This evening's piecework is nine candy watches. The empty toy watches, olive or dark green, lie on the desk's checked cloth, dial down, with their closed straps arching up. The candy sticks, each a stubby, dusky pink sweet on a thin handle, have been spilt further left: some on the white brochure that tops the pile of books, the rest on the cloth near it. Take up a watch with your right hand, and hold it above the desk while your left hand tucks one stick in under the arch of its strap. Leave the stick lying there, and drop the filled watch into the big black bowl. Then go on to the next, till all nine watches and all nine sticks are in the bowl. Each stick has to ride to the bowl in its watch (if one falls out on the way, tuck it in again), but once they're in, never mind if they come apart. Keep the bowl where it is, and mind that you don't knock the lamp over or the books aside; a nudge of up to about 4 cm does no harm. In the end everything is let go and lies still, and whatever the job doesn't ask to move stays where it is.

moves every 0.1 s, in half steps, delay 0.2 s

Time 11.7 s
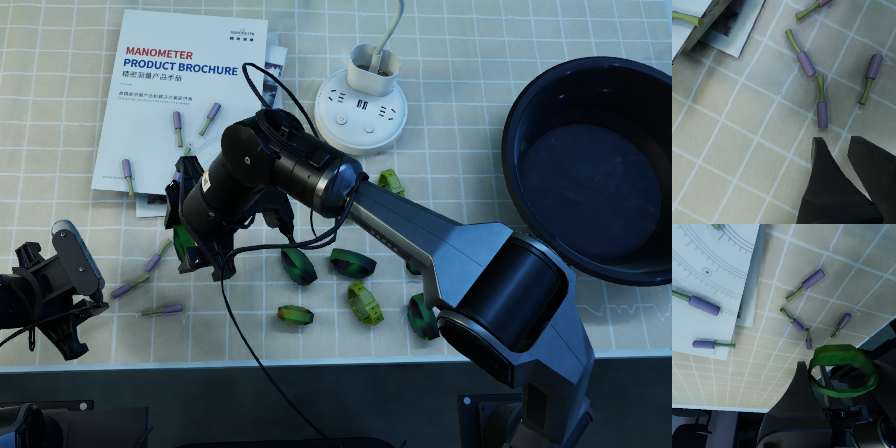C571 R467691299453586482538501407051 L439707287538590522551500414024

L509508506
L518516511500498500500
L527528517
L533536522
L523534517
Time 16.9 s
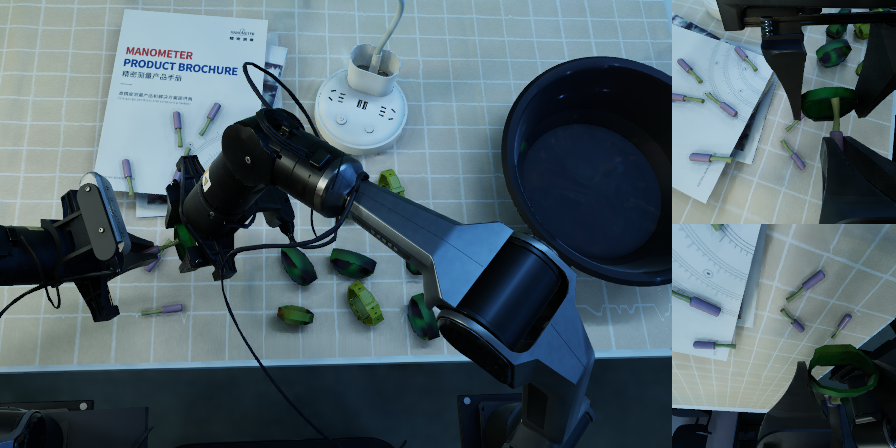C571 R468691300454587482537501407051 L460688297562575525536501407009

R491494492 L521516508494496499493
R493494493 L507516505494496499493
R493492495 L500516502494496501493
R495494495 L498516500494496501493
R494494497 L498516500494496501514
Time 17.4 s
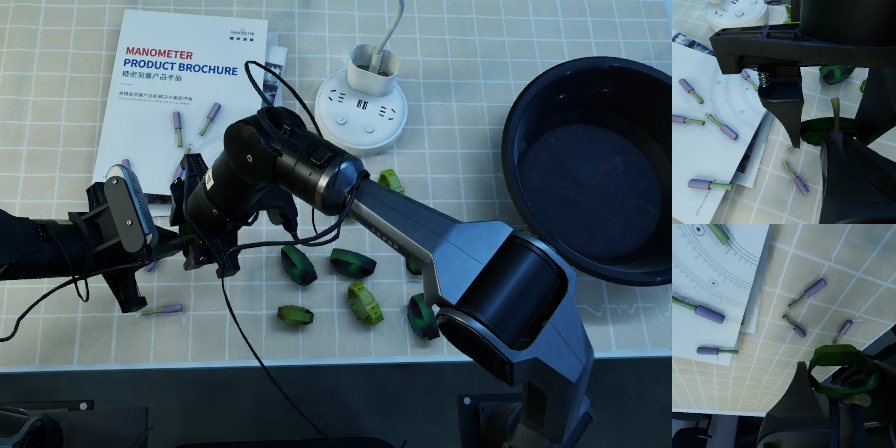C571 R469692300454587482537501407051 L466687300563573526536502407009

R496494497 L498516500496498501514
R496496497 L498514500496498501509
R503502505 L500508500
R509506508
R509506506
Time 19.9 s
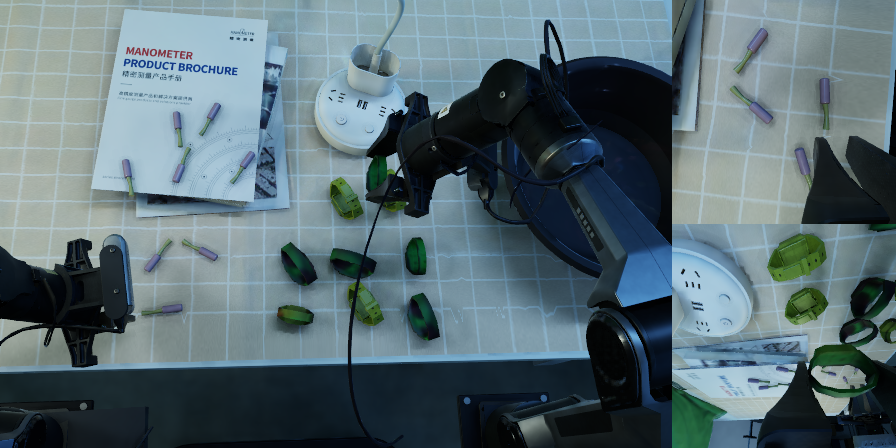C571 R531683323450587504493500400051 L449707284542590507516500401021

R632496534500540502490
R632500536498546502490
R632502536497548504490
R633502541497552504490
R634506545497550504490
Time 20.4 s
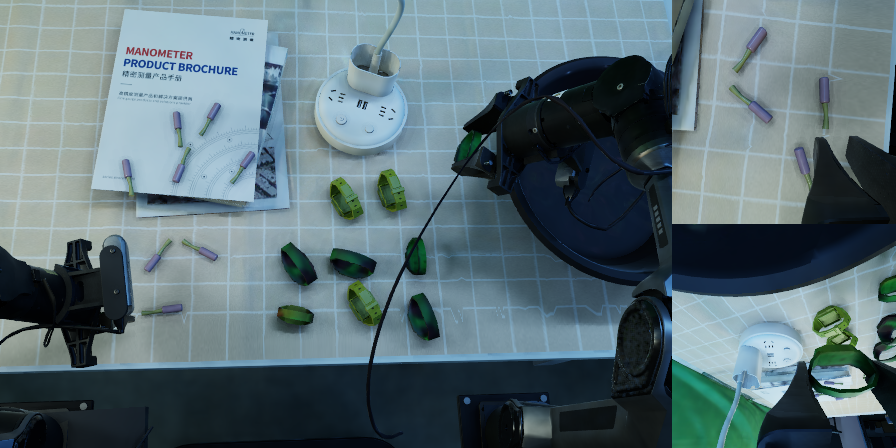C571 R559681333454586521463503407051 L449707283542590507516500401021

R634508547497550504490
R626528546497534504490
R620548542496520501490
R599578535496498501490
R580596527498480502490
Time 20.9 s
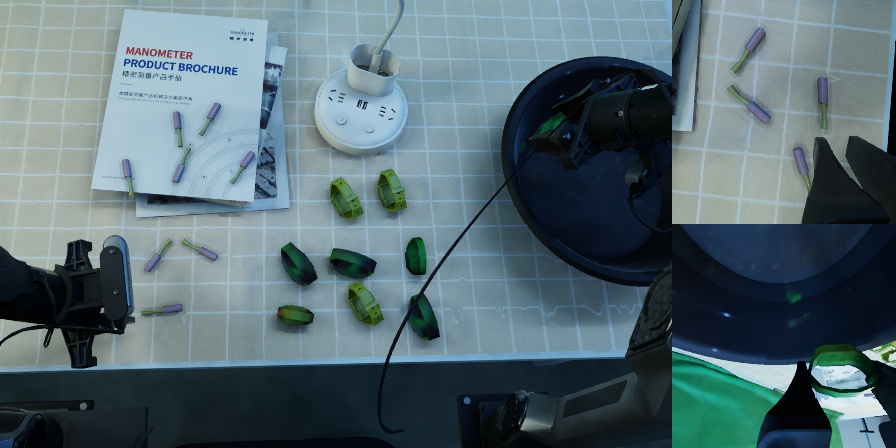C571 R586684342461586532438501422051 L449707283543590507516500401021

R560596519500472502490
R546588515501472504490
R531564510501478504490
R521546506501484504490
R510524500501490504490
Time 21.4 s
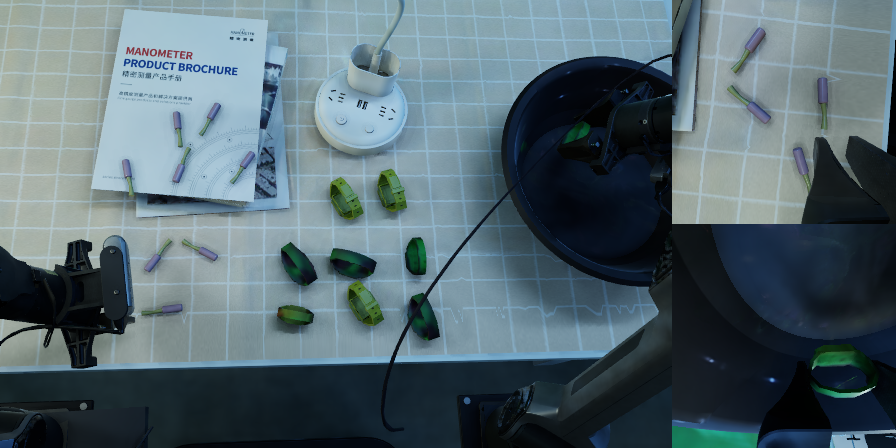C571 R598700346458587526449501414051 L449707283543590507516500401021

R502512498499496504490
R501506496
R498506498
R498506498
R499506496
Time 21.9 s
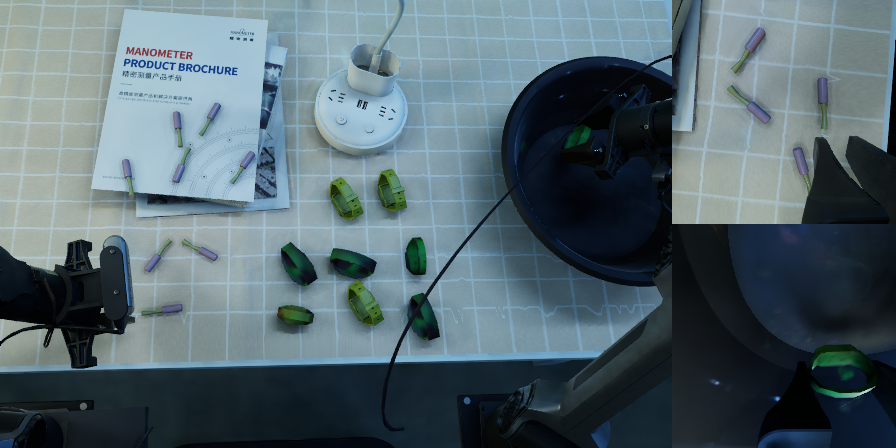C571 R600704347456586525453502412051 L449707283543590507516500401021

R499506496
R500504498
hold
hold
hold
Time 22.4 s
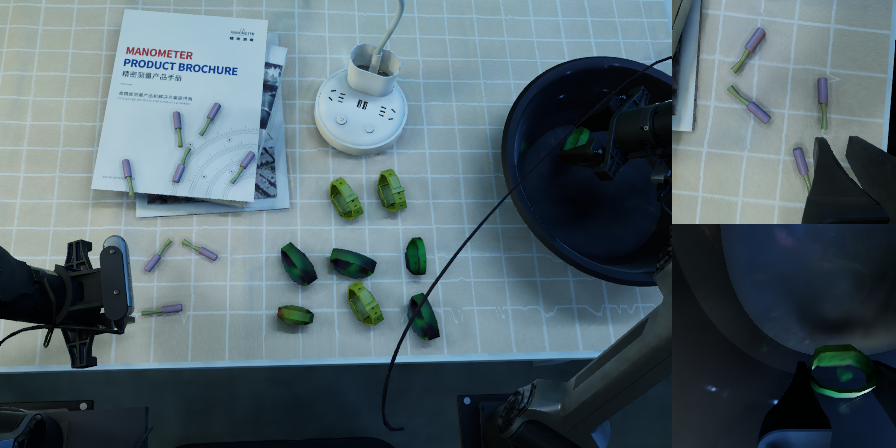C571 R600705346455586524453500412051 L449707283543590507516500401021

hold
R494486499500504500490 L480500500500490500500
R491470496500510500490 L460500499500482500500
R477436494498522500490 L429502499500468500500
R465410490498532500490 L409502499502458500500
R460402487498536500490 L419502497500464500500
R460410487500534500490 L442500497500474500500
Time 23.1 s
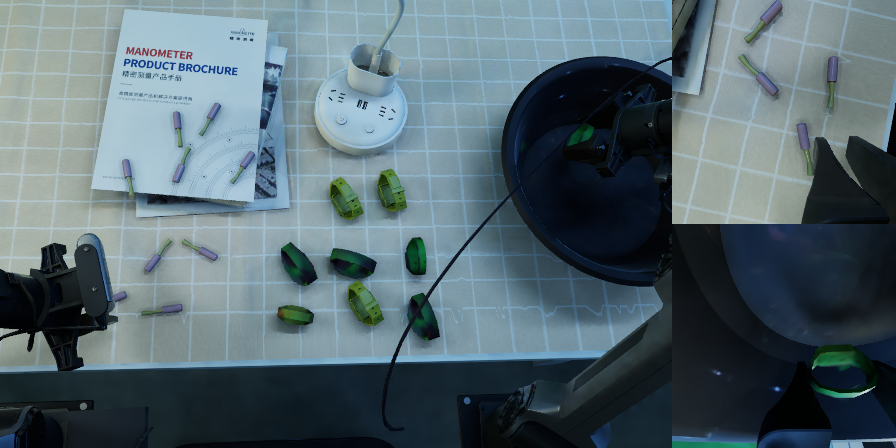C571 R599697346458586529445501417051 L439707283541590514534499406021

R470434486500526500490 L470500497500488500500
R478456488498518500490 L488500498
R487480492498510498490 L496500499
R493492493
R495498493
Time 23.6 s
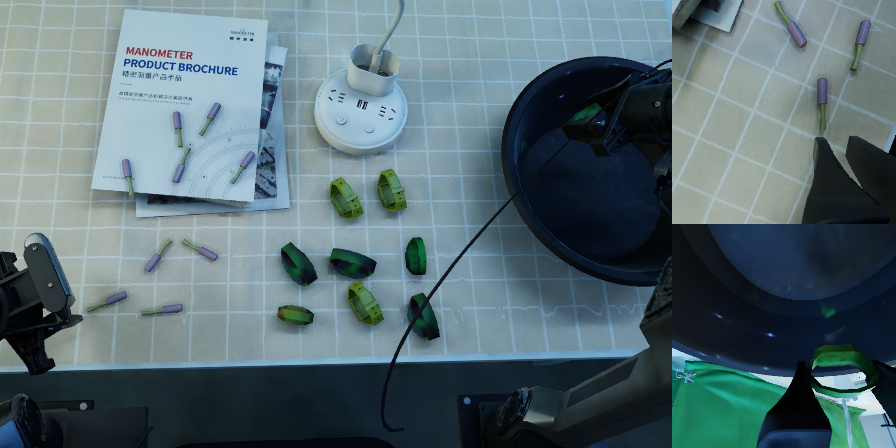C571 R593683345462585536431501427051 L432707282539590518545499411021

R497500495
R497500495
R497500495
hold
hold
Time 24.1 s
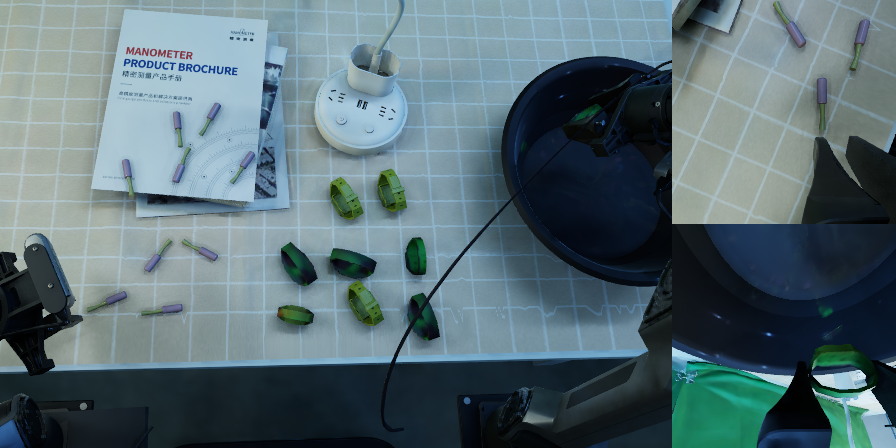C571 R593683344463586536431500428051 L432707282539590518544499410021

hold
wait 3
R483500495500496502490 L509508504
R465502490498494502490 L519516510500502500500
R427502476495486503490 L526530515500502500500
R398502467493480503490 L531540522500500500500
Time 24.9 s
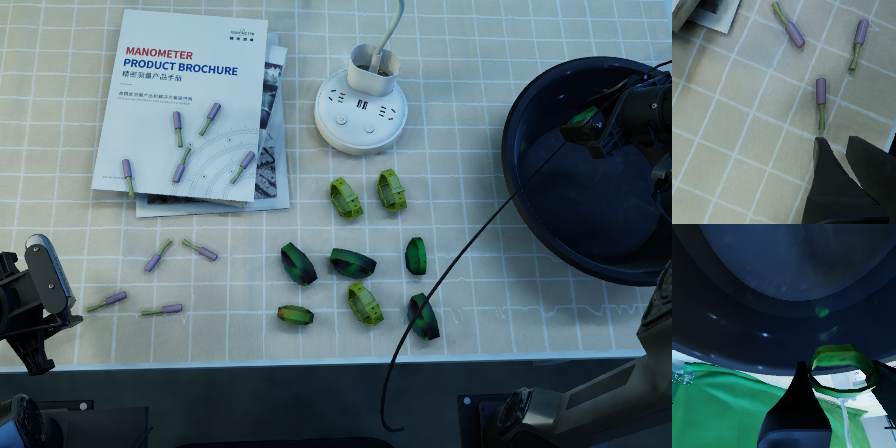C571 R591683343463586535432500427051 L433707282539590518543500410021

R372504456493472503490 L521540518
R360504452494468501490 L510534512
R355506449494464501490 L503522507
R355506449494462501490 L501514504
R355508449496460499490 L499508504
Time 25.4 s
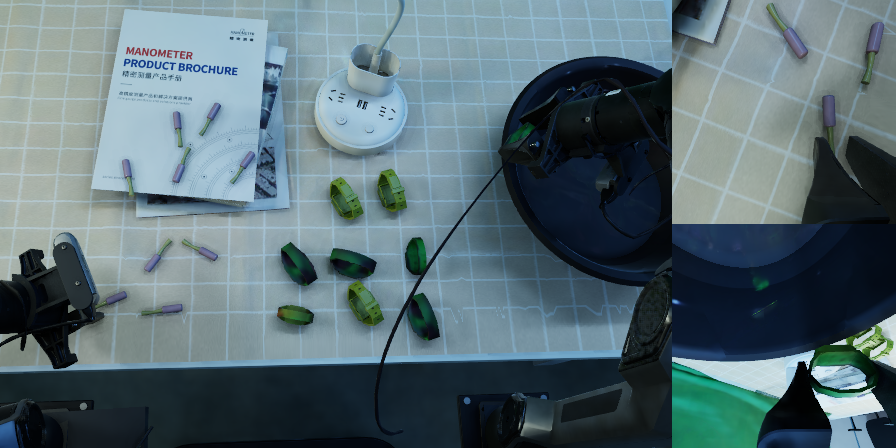C571 R564683334456587522448496414051 L437714285540590517541499409021

R355508449496458499490 L500506502
R355510449496456499490 L500506500500498500480
R355510447496454499490 L500506500500498500480
R355512447498454500490 L500504500500498500493
R354516451498454500490
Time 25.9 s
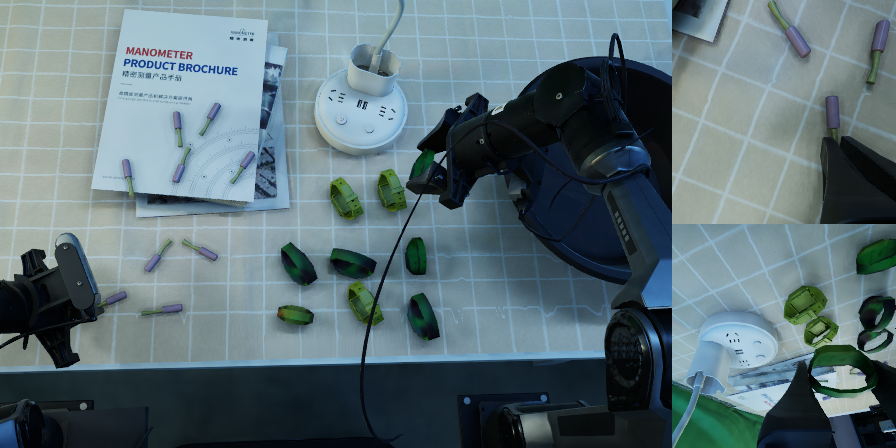C571 R533684322452587505478494403051 L437714285540590518541499409005

R353514457500456500490 L498484500
R353514457502458500490 L498462500500496498500
R353514457504460501490 L517424509500502500496
R351514456504462501490 L535392519502512502496
R353514457506466503490 L558392529500512502496
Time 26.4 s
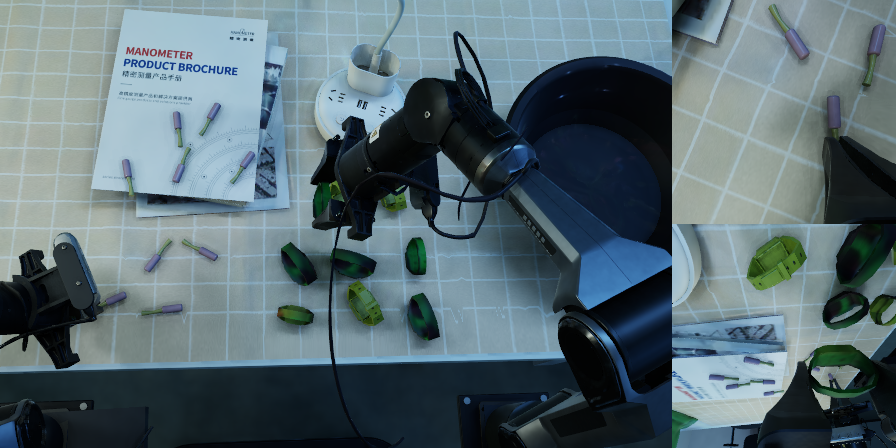C571 R506687312452587491509494401051 L438712285540590518542499409005

R355514457505468505490 L571406531498510502496
R373514462505474505490 L560432527
R388514467505478505490 L544450524
R420510479505486505490 L522472514
R445508488503492505490 L509484508
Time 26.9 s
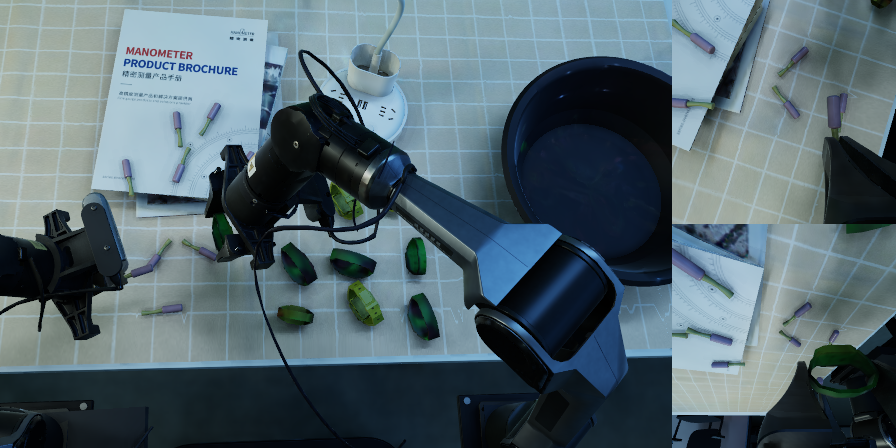C571 R477689301453587482533498406051 L449694291541590515536499407005

R472506499 L501490504
R485504503 L499492504
R491504504 L499492504
R493504505 L499492504
R495504507 L499492504
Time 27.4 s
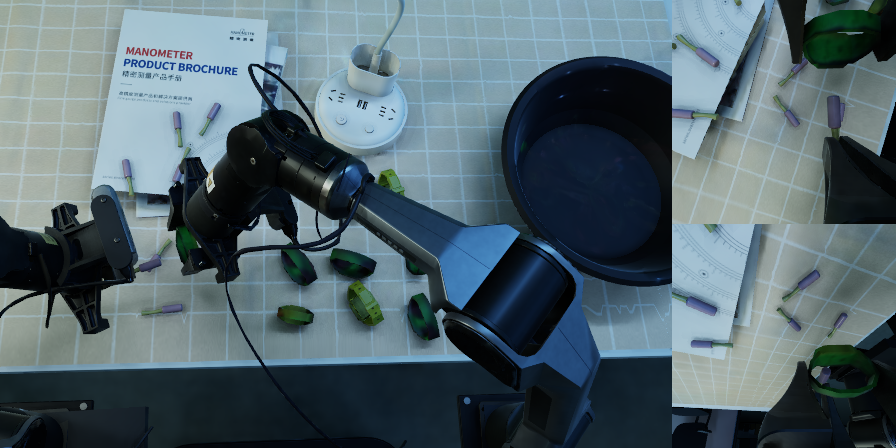C571 R468690299453586481538501407051 L451693292540590515536499407005

R495504507 L500494502
R497504506
hold
hold
hold
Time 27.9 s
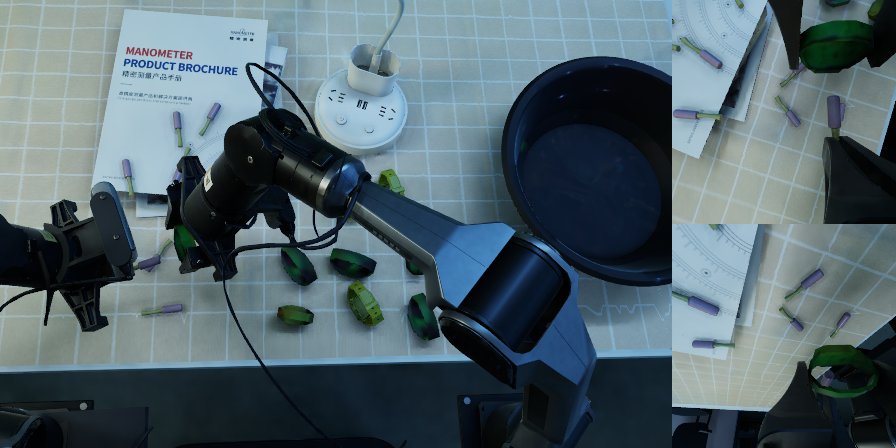C571 R468691299453586481538500407051 L451692292540590514536499407005

hold
L505488507501498496496
L512476512501496492496
L531478520501496492496
L549486523501496494496
L559496523
L558502527501494496496
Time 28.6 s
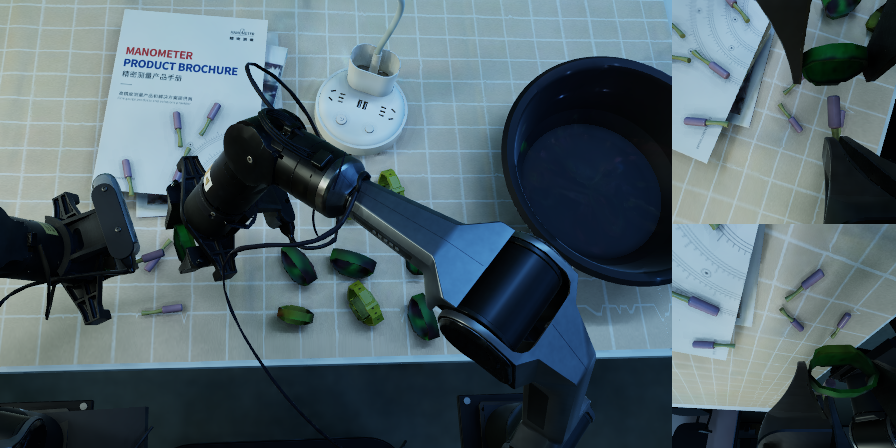C571 R468691299453586481537501407051 L454689294542590515535499406005

L544504526
L533506522
L518504515
L506502511
L500502510
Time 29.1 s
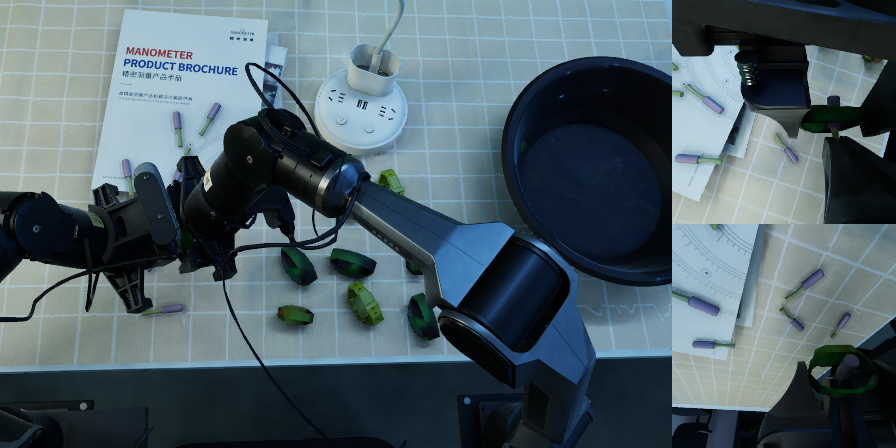C571 R468691299453586481537501407051 L464690297543589514536497407005

L499502508
L499502508504498501515
L499502508504500501515
L499500508504498501510
L499500508
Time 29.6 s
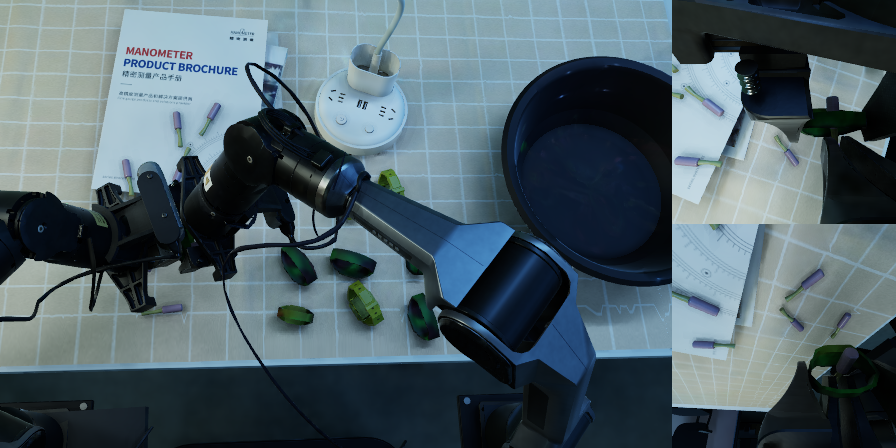C571 R468691299453586481537501407051 L464690297543589514537497407017

L499502506
hold
L487500496
L472498489498502500500
L442500473
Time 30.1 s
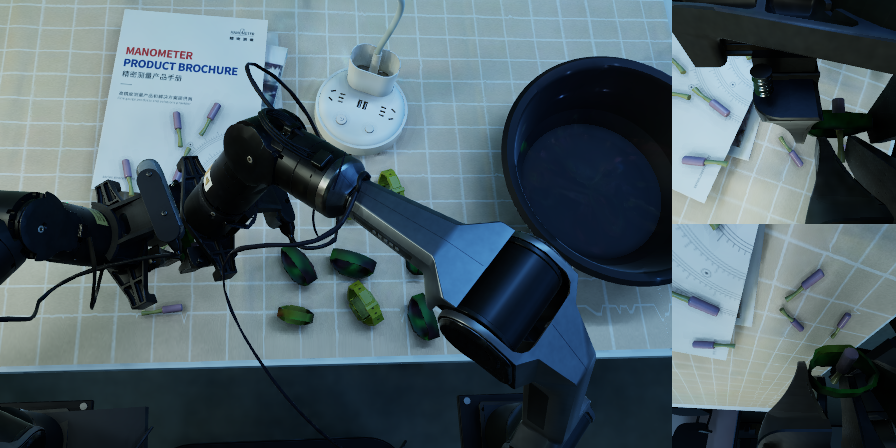C571 R468691299453586481537501407051 L464690298543589516537499407018

L420500457498506500500
R513498504 L435538435498518502500
R529496509498502498490 L459574423500530502500
R563494520499508496490 L481588427498534502505
R592488529497512495490 L490578443500530502505
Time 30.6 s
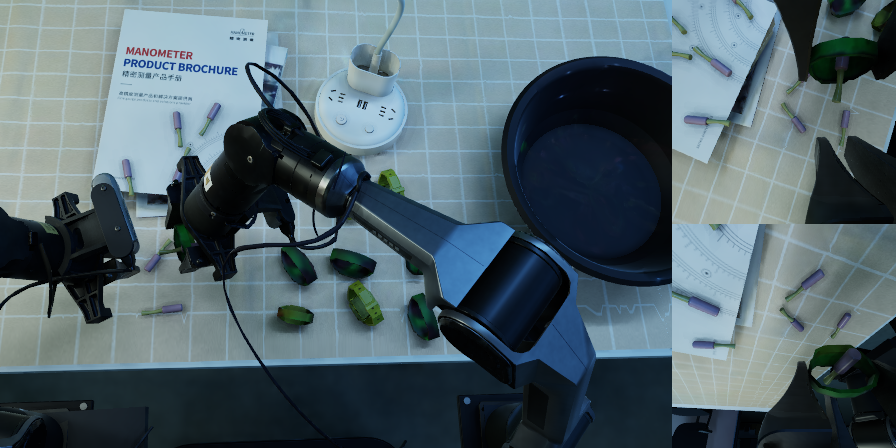C571 R468691300453586481537500407051 L451695291542590513532499405018

R619482538497516495490 L494556464500520502500
R632482543497518495490 L497542473498514502500
R639482540496520497490 L499524484498506500500
R642482536496522499490 L500512488
R640482534496524499490 L501506492
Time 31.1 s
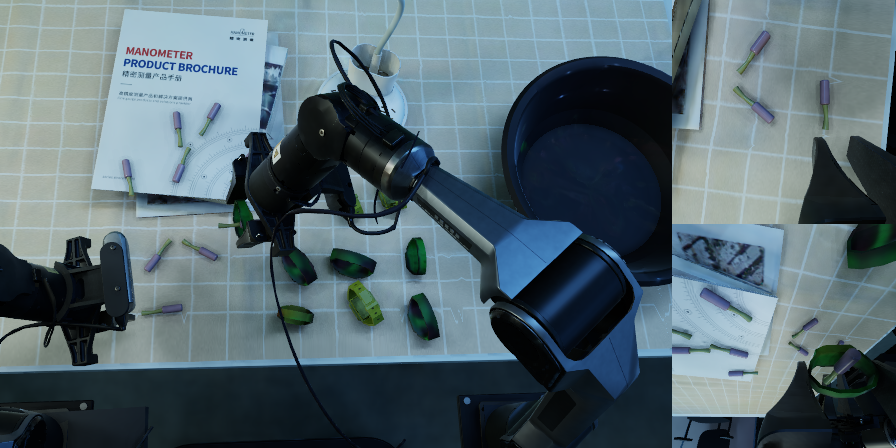C571 R490689309453587487524499403051 L449706284541591508517501401023

R638480534496526501490 L501504492
R636482533498528502490 L501504492
R636482533499530504490 L502504490
R635482531499530504490 L501504492
R635482531501532504490 L501502494
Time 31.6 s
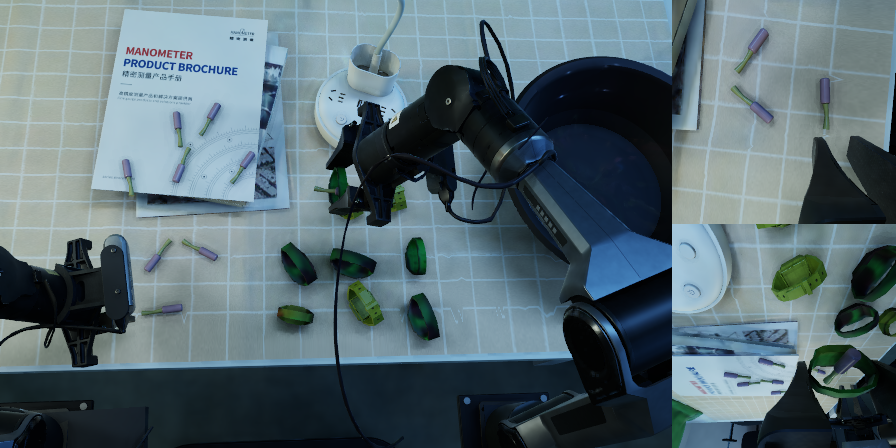C571 R519685320451587498503499400051 L449706283542590508517501401023

R635484531501534504490
R633486530501536504490
R632488532500540502490
R630490532498544502490
R630492534498548502490
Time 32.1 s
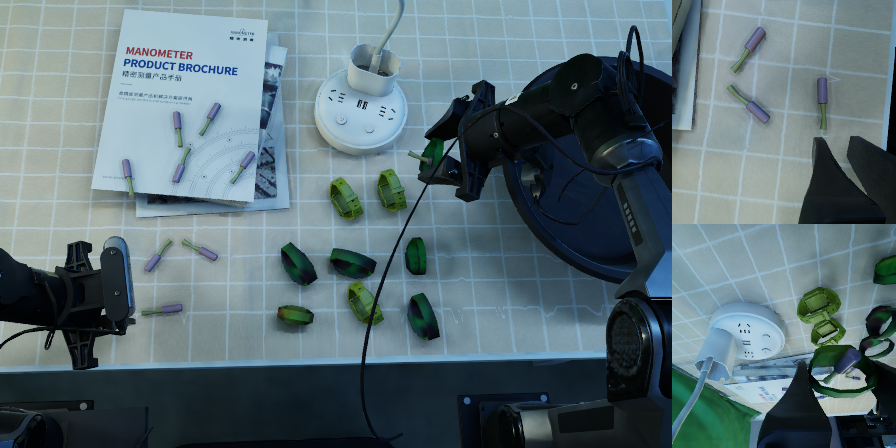C571 R545683329451586512479501402051 L449707283542590507517500401023

R633494539497550504490
R633500539497550504490
R633502541497548504490
R623522539498532502490
R617540538498518502490
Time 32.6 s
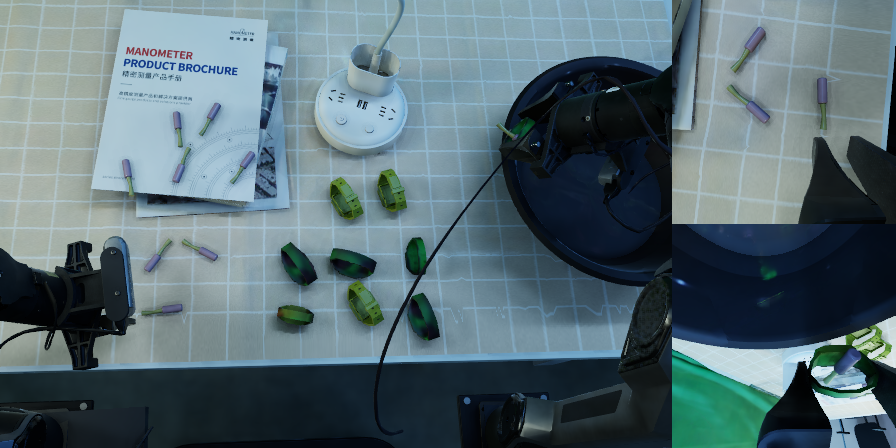C571 R576682339459586529444501417051 L449707283542590507517500401023

R597570528498496502490
R577588522500478502490
R556586514502470502490
R543576512504470503490
R528552505504478503490
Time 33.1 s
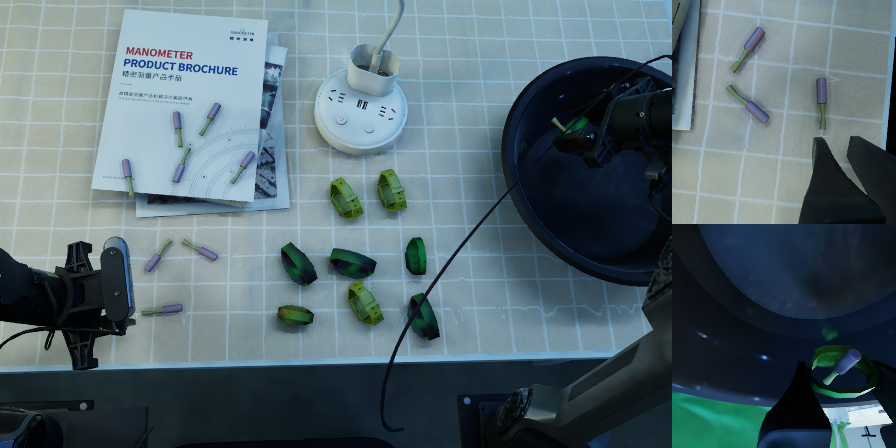C571 R596697346459587528444500417051 L449707283542590507517500401023

R518534503502484502490
R508514499501490504490
R503504496501494504490
R499498494
R497496493
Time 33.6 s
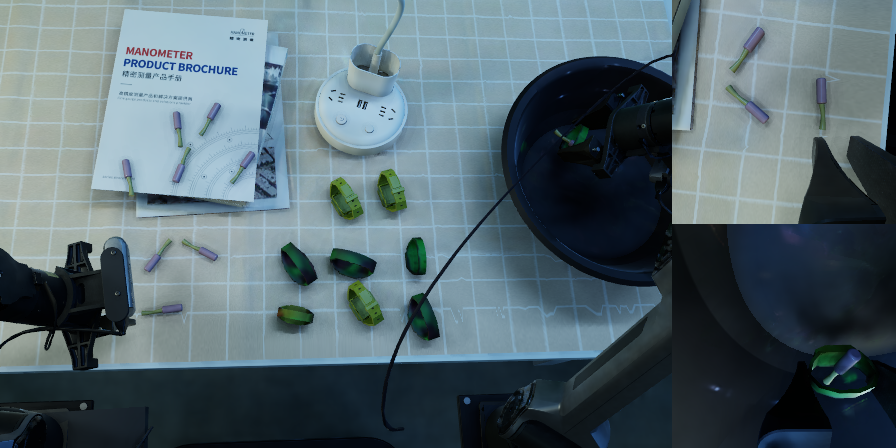C571 R600705347456586525453502412051 L449707283542590507517500401023

R495496493
R495496493
R497498495
R498498498
hold
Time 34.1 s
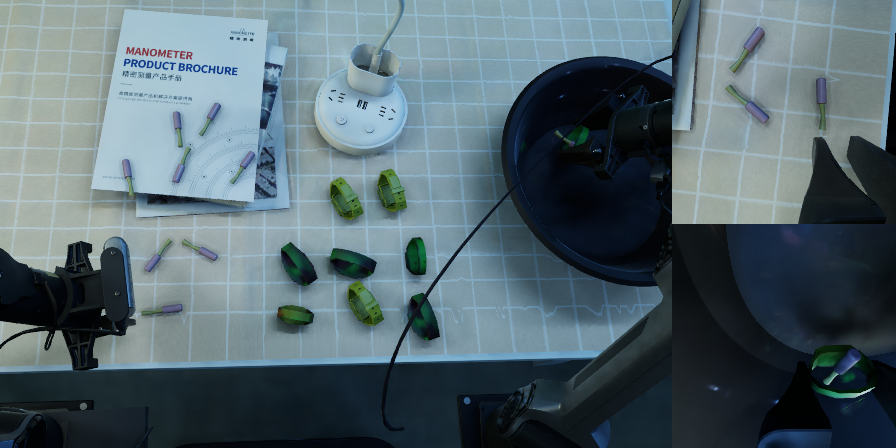C571 R600705347455586525454501411051 L449707283542590507517500401023

hold
hold
hold
R500500500500500500520 L510508502
R500500500500500500520 L520516504
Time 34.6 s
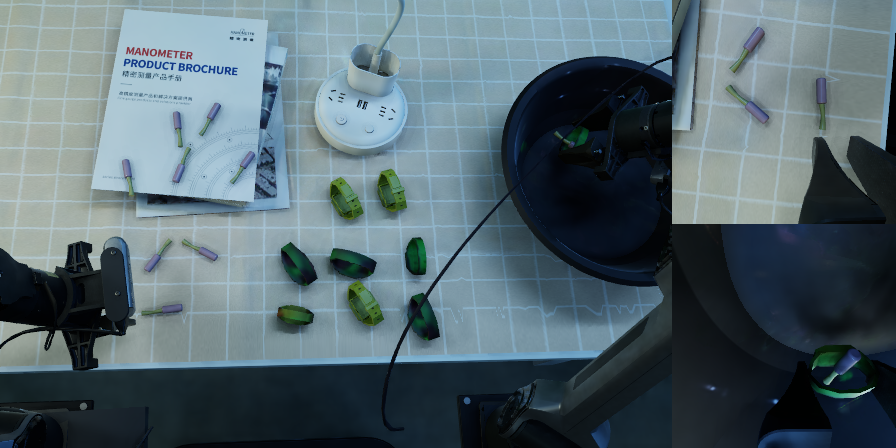C571 R600704346454585524454501411051 L449707283542590507517500401023

R500500500500500500513 L529530507
L534542512
R498484500500500498500 L524540515
R496466497501502496500 L512532512
R467442480505492493500 L504518509
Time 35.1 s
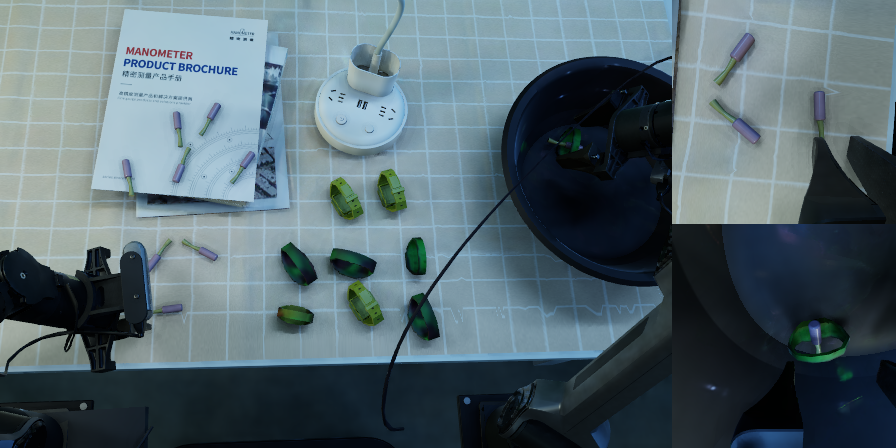C571 R600704346454585524454501411069 L454712283543590505517498401023

R438422462508482489500 L501508506
R405418440513468486500 L499504506
R385424428513460486500 L499504504
R374438420515452486500 L499502504502500500478
R373448416515448486500 L499502506502500500478
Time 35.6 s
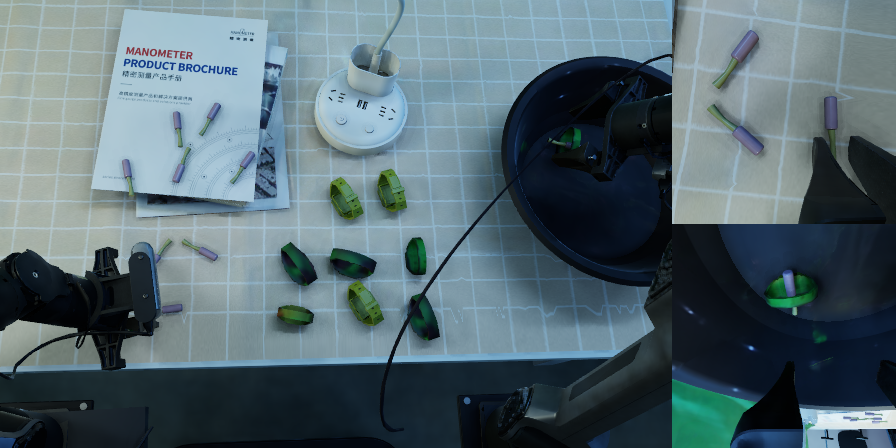C571 R588690340456586526465510407069 L455714283543590506517498402023

R368464411513442486500 L498502502500502502491
R368478411510438488500
R366492408508432489500 L498484502500498500500
R368502409508428491500 L499466504500498498500
R370514409505424493496 L496430511500494498496
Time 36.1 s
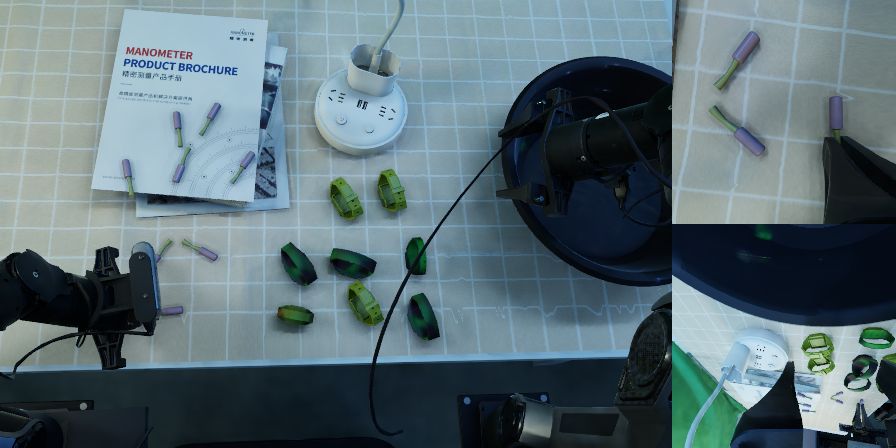C571 R563681325454587517501520402069 L455714283543590506517499402005

R374522410501422494500 L496396522502490498496
R380534413497422493500 L491390537502478500496
R388542414493422493500 L483402546500470502496
R391554417490422490500 L484426542500470502496
R395562420488422490500 L486444534500478502496
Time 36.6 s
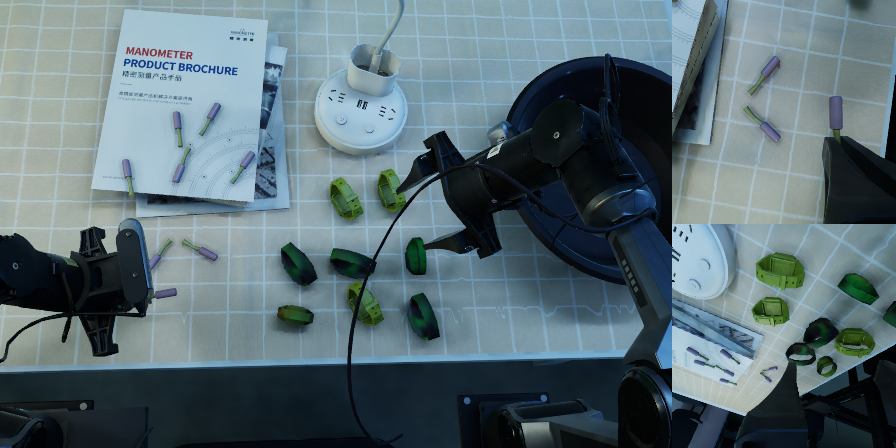C571 R533684305454588490556521420066 L454699288542590510526499404005

R396564424492422490500 L490466519500488500496
R395562428493422493500 L494478509502494500496
R406556436497432493500 L497484504
R418548446499440496500 L497486504
R442536463501458496500 L499486504
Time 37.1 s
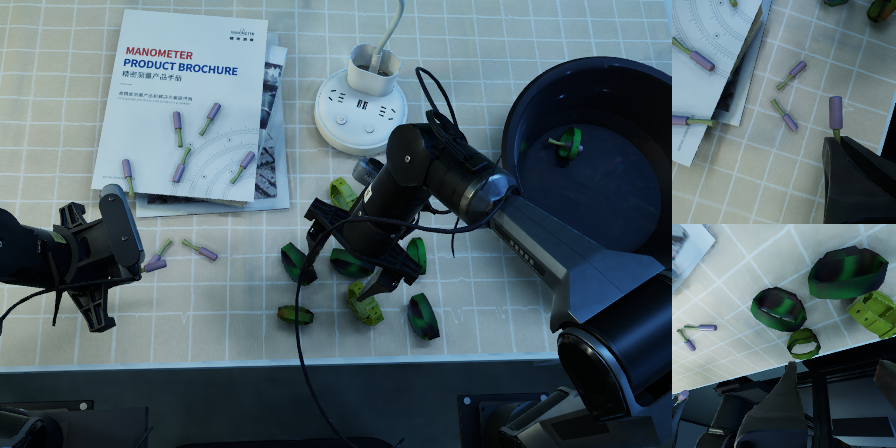C571 R511697288472588461590511459066 L452694292540591513536497407005

R460526474502470498500 L499486504
R482514487502484498500 L499488504
R495508493502490498500 L499492504
R500506498502494498500 L500496502
R502504500
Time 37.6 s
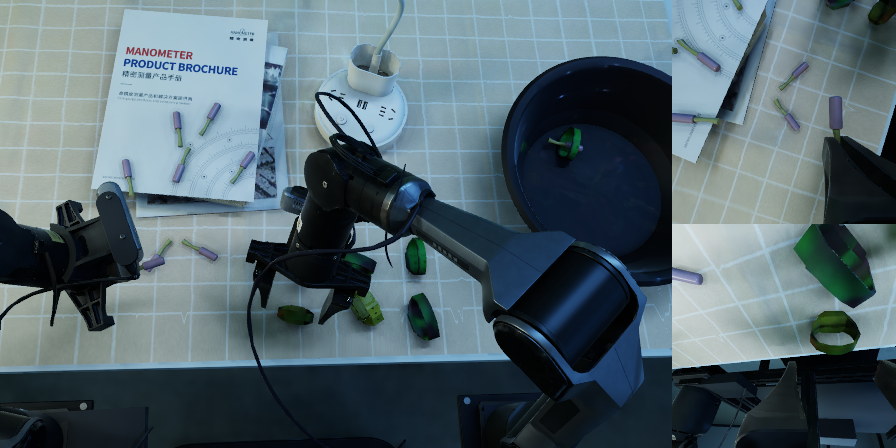C571 R502701283480588456597511477066 L452692292540590514536499407005

R502504500
R502504498
hold
hold
hold
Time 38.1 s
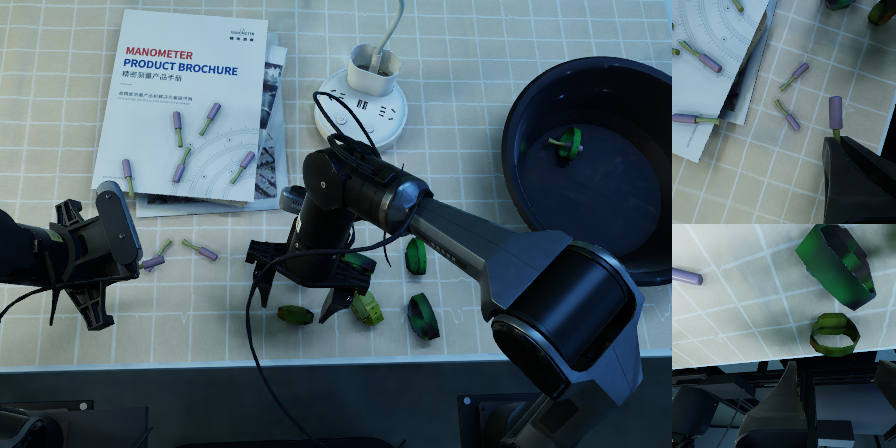C571 R503702283481588456597510478066 L452692292540590515536499407005

hold
hold
R499514496498498498500
R500526490494496497500
R500544490491494494500
R501554492489494494500
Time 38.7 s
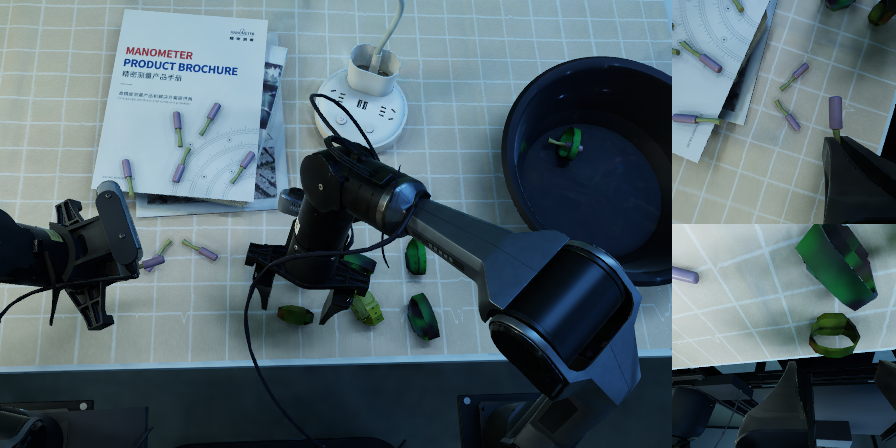C571 R503703282483588455598509480066 L452692292540590515536499407005

R501548496491496496500
R496538499494498499500
R493520503
R491508502
R491500504500504502491
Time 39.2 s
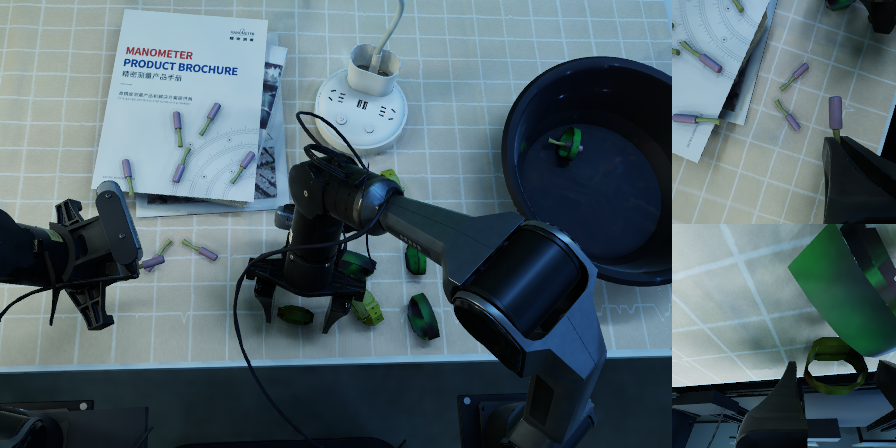C571 R504712280489585449599503484066 L452692292540590515536499407005

R491498504500504502491
R491498502500504502495
R493498503
R496498501
R496498501
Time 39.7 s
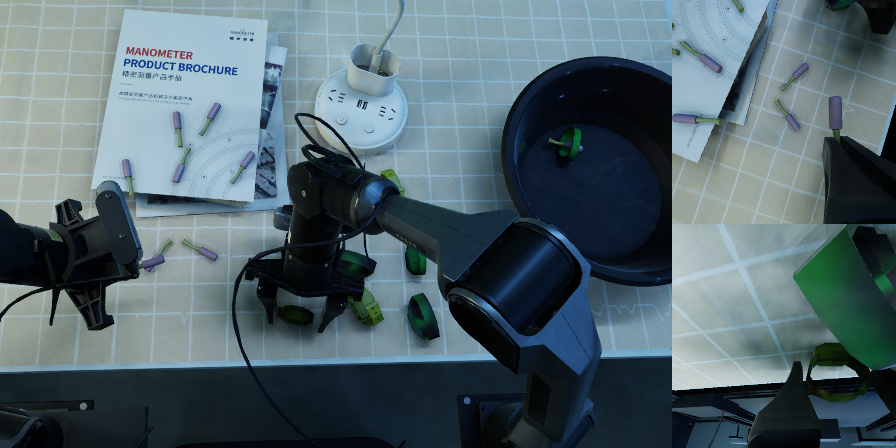C571 R504713280489585449599503484058 L452692292540590515536499407005

R498500502502502502479
R498500502502500500479
R500500502502500500489
R500500500500500500492
R502500502500500500492
